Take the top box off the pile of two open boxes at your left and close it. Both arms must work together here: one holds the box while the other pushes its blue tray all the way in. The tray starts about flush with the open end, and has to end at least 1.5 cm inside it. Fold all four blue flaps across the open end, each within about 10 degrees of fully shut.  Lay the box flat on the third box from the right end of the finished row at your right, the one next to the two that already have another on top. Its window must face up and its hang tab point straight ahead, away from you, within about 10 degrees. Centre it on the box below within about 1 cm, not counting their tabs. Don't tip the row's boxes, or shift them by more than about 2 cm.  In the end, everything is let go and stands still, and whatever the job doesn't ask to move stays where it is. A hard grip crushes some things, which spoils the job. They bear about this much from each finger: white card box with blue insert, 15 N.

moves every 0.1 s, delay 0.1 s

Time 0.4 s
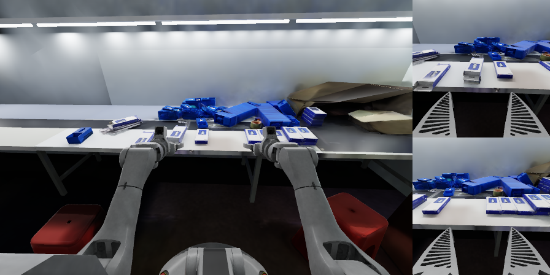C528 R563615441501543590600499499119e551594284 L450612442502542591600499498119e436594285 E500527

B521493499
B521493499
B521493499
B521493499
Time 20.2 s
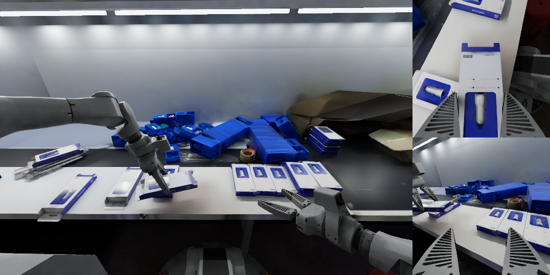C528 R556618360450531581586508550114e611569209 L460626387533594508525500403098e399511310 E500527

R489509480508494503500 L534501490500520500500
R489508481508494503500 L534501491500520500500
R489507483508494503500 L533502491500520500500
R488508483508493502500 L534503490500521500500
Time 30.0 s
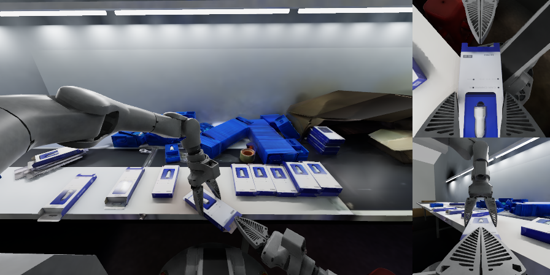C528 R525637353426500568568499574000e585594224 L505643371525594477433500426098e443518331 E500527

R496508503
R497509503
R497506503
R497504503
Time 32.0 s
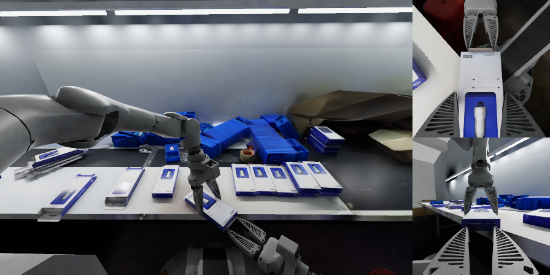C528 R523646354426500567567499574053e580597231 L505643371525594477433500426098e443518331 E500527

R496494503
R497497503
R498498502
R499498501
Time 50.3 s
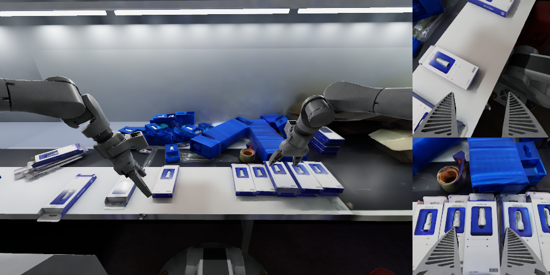C528 R589621411502592540600499497103e617531305 L442615375530594516546500411110e389495292 E500527

R498492497
R497492497
R497492497
R497492497
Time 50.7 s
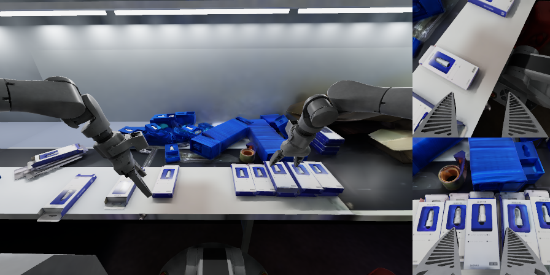C528 R588619408502592540600499497103e619530303 L442615375530594516546500411110e389495292 E500527

R498493500
R499495503
R498496503
R498496503
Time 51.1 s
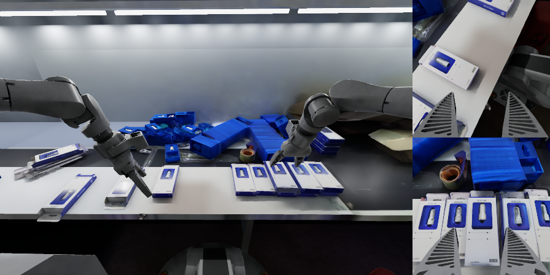C528 R588619407502592540600499497103e619530302 L442615375530594516546500411110e389495292 E500527

R498496503
R499496503
R499497502
R499498501
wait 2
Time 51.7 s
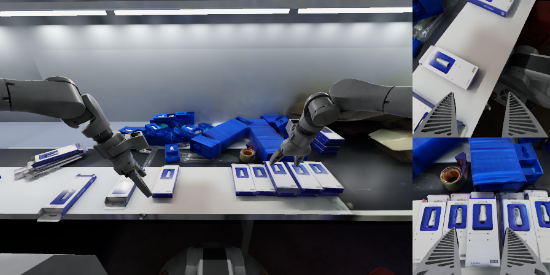C528 R588618408502591541600499497103e619530302 L442615375530594516546500411110e389495292 E500527

hold
hold
hold
hold
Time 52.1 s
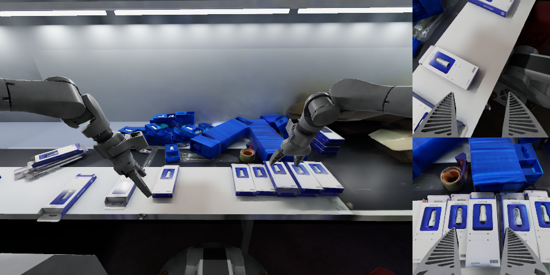C528 R588618408502591541600499497103e619530302 L442615375530594516546500411110e389495292 E500527

hold
hold
hold
hold
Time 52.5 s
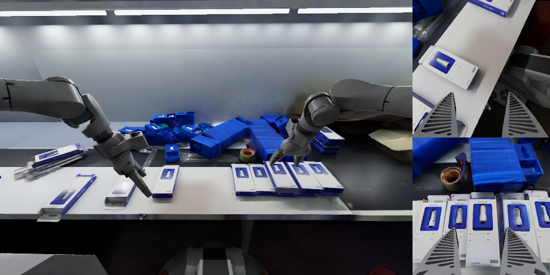C528 R588618408502591541600499497103e619530302 L442615375530594516546500411110e389495292 E500527

hold
hold
hold
hold
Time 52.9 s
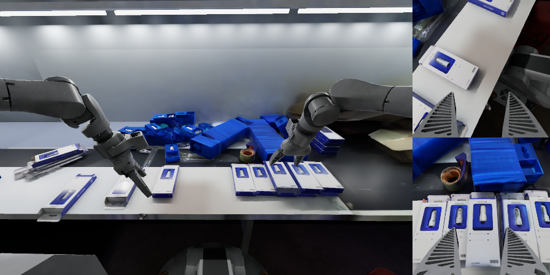C528 R588618408502591541600499497103e619530302 L442615375530594516546500411110e389495292 E500527

done
